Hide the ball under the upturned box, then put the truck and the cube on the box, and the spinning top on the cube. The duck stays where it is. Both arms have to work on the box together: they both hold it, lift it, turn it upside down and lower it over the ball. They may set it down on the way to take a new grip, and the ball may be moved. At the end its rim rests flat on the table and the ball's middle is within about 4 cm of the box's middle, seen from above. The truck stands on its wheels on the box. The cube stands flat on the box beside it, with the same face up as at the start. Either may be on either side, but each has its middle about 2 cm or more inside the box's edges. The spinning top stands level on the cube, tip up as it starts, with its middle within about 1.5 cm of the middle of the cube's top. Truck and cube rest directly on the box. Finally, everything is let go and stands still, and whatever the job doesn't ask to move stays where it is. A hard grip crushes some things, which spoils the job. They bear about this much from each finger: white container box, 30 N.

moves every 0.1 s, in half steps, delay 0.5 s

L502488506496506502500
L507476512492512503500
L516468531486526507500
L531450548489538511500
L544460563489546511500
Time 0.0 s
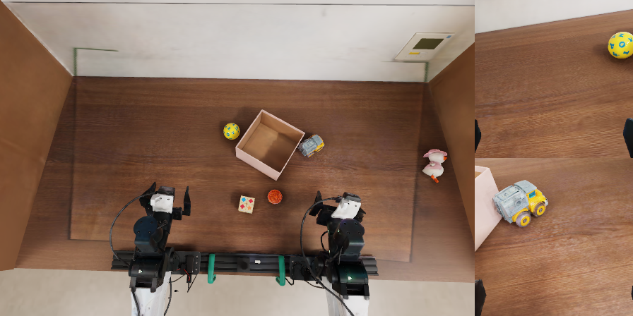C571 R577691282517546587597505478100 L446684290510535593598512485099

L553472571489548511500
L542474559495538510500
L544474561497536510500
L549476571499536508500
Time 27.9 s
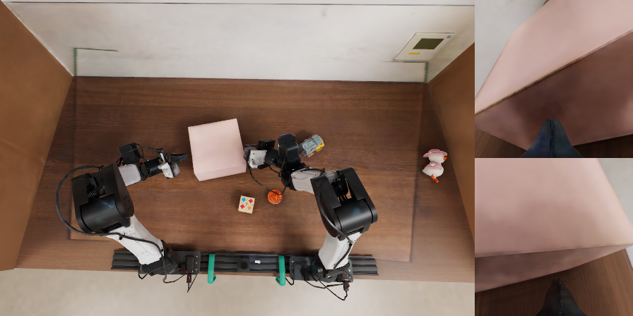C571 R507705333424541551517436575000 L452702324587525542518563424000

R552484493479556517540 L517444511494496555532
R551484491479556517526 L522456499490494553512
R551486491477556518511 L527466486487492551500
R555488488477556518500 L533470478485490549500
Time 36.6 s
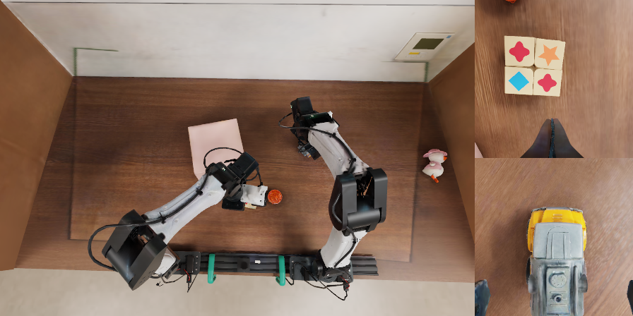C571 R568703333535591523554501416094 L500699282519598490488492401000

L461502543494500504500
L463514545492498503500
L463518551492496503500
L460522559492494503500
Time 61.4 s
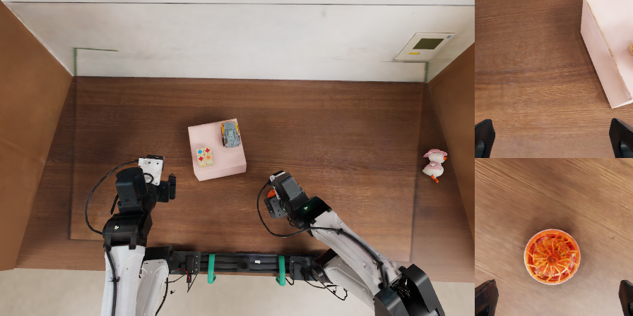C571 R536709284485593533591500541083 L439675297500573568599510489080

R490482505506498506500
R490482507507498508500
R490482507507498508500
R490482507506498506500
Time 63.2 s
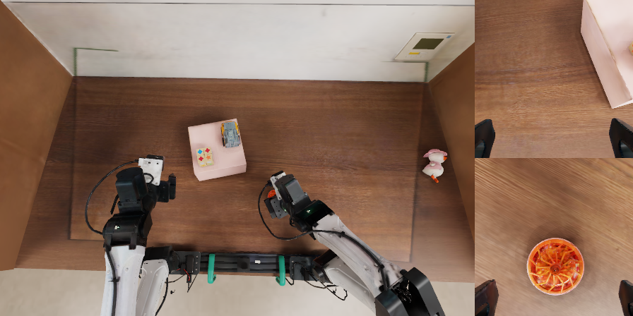C571 R534710287478590538590503544083 L439675297500573568599510489080

R507520489494500494500
R507516489494500496500
R507516489496500496500
R505514490496500496500
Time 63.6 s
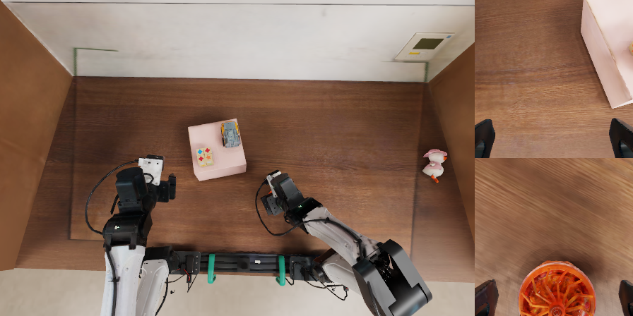C571 R533718289479590537590503543083 L439675297500573568599510489080

R507514489496500496500
R505514492496500496460
R504512496498500496460
R502506498498500498460
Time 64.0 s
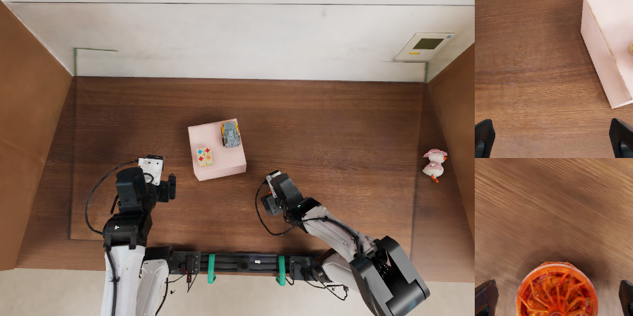C571 R533719289479591537590503543083 L439675297500573568599510489080

R502504498498500498460
R500504498498500498460
R500504498498500498460
R492480503498496498490
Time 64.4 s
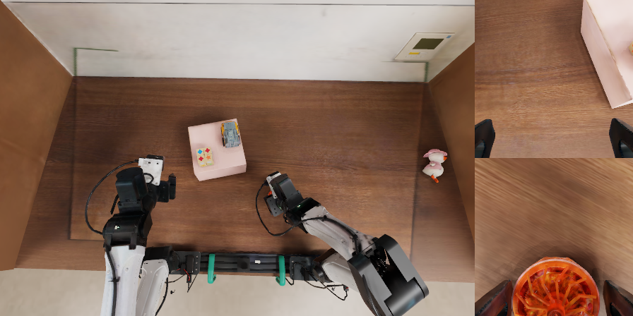C571 R533721288480591535590503543057 L439675297500573568599510489080

R484456505498490498490
R455420521502482502490
R429388541508476505490
R398364561517472511490
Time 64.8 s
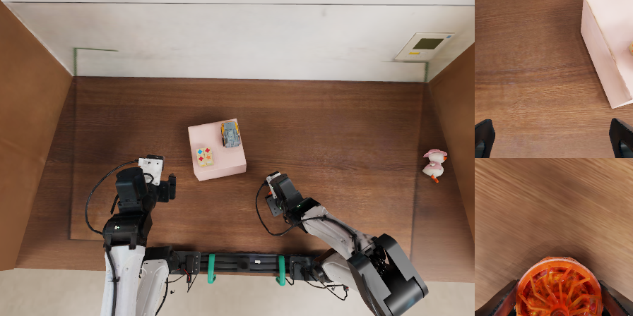C571 R533721288480591535590503543051 L439675297500573568599510489080

R390366562515472513490
R391380553511474509490
R391394549507476508490
R389398550507478508490
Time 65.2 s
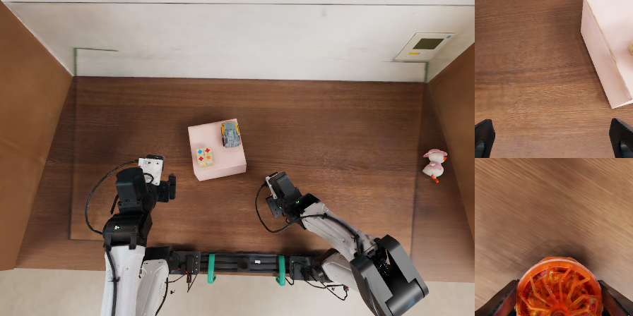C571 R533717286484595527589501547051 L439675297500573568599510489080

R385398550507478510490
R383400550507478510490
R381404550507476508490
R391418545507478508490
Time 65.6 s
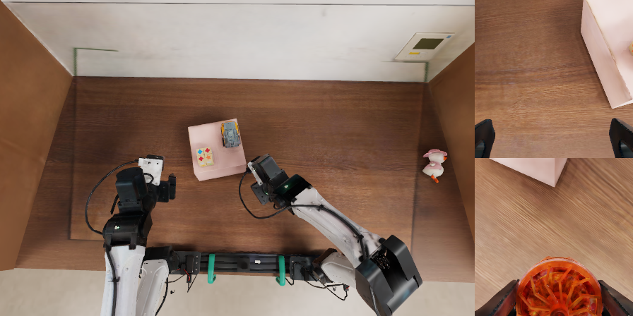C571 R518699295479594528581501558051 L439675297500573568599510489080

R401430541507478508490
R410440534505480508490
R408450534505476508490
R410460532505474508490
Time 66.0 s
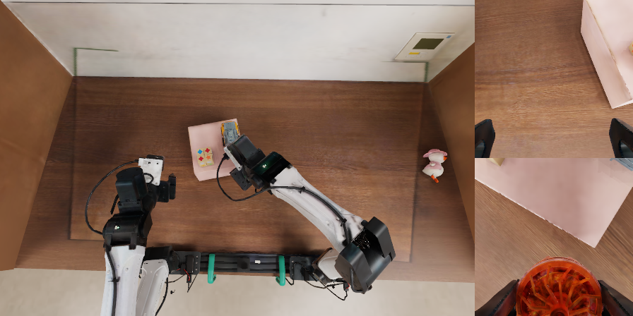C571 R501686303475593526575502566051 L439675297500573568599510489080

R416470528505474508490
R431474519503478508490
R447486510503480508490
R458494505505482508490
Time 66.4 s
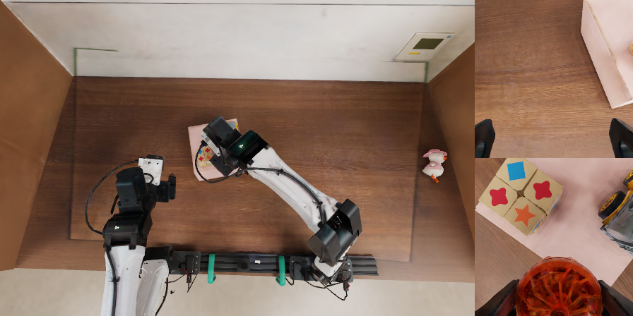C571 R487678311473593523568501573051 L439675297500573568599510489080

R466500500505484508490
R466500500505486508490
R472500496502488506490
R476502494500490504490
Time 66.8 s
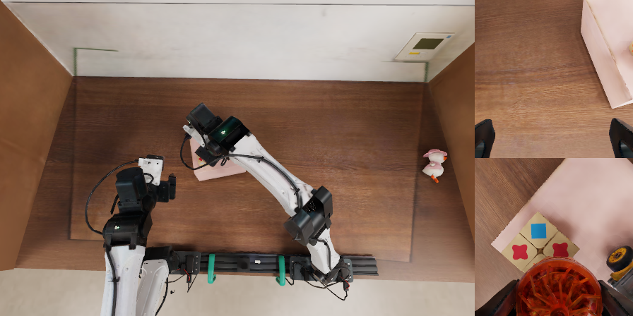C571 R477677317470593520560502580051 L439675297500573568599510489080

R478504493500492506490
R478504493502492506490
R483508491500494504490
R489506487
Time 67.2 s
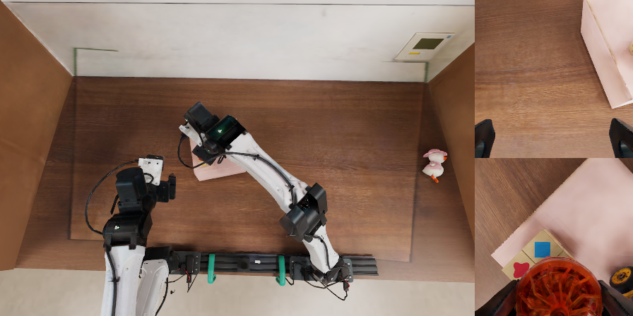C571 R474679319468593520556502583051 L439675297500573568599510489080

R487498489
R487496487
R489496487
R489496487
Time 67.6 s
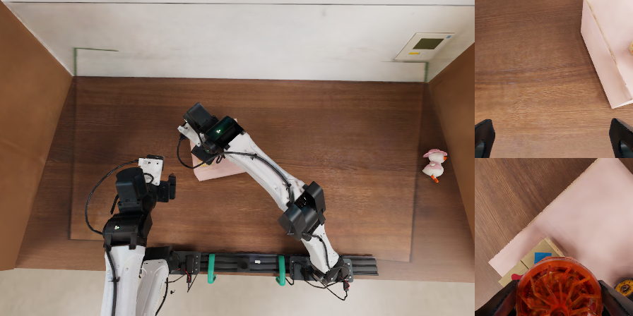C571 R472681319467592519554502584051 L439675297500573568599510489080

R489496487
R491496487
R491496487
R493496488
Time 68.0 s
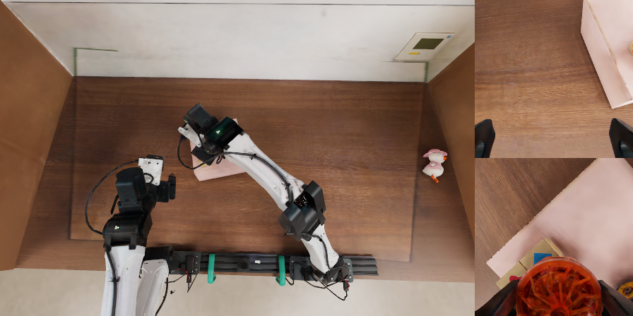C571 R472682320467592519554502584051 L439675297500573568599510489080

R497496492
R500496496
R500496496
R500496498
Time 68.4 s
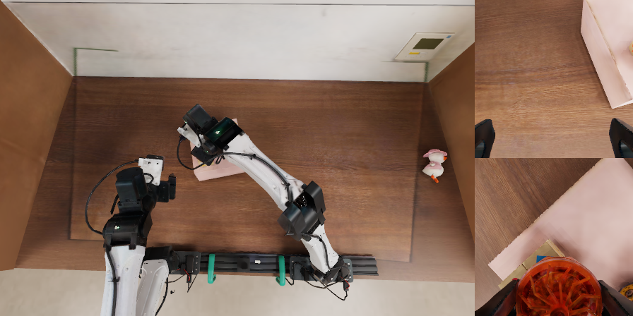C571 R472682319466592519553502585051 L439675297500573568599510489080

R502496498
R502496498
R502496500
R502496500
R502496502
R502496502
R502496502
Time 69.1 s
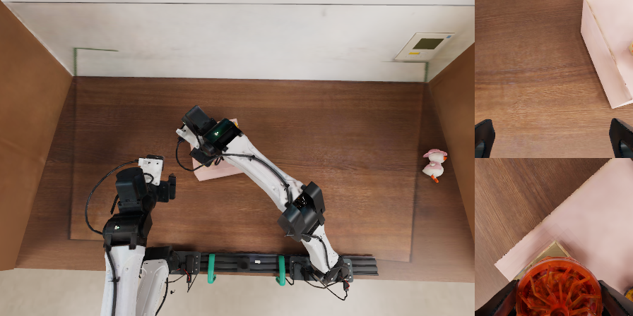C571 R471682318465592518552503585051 L439675297500573568599510489080

R500496502
R500496502
R500496502
R500496502
R500496502
R500496502
R500496502500500500516
R500496502502500500516
R502478502502500502514
R504460502
R510434499
R512412501506500506500
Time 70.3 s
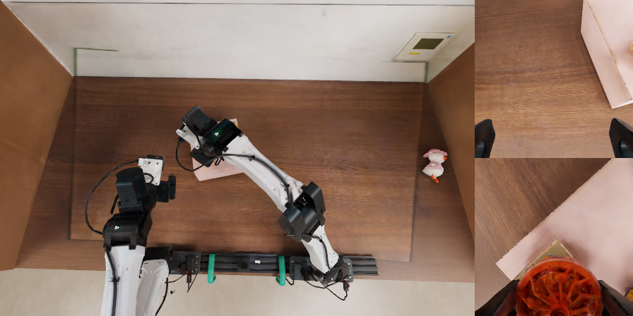C571 R471682318465592518552503585052 L439675297500573568599510489080

R527396488509500507500
R544394475509502507500
R537422481507502508500
R520448495507502508500
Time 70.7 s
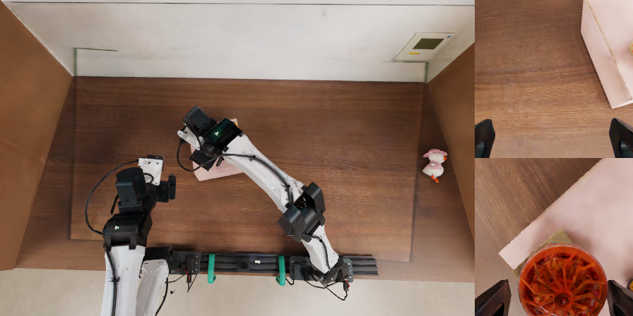C571 R473681316468594515552504585066 L439675297500573568599510489080

R508486503
R504508506
R503510508
R503510508
